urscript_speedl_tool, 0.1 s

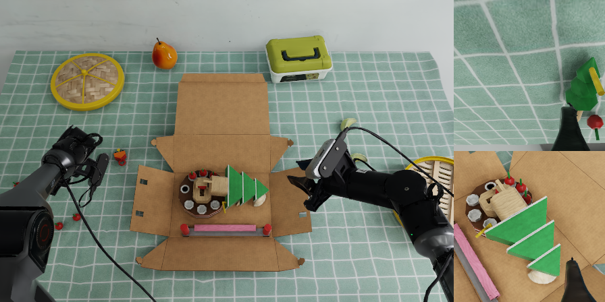R 149 655 301, -64 62 45, 58 0 81, 35. L -420 794 363, -55 83 10, -17 0 -99, 36. Camera 851, 0 88 47, 100 0 0

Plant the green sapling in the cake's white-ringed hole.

speedl(in_tool([0.000, 0.000, 0.000, 0.00, 0.00, 0.00]), a=5) # right
rq_move(165) # right
speedl(in_tool([0.000, -0.002, 0.014, 0.00, 0.00, 0.00]), a=5) # left
rq_move(161) # left
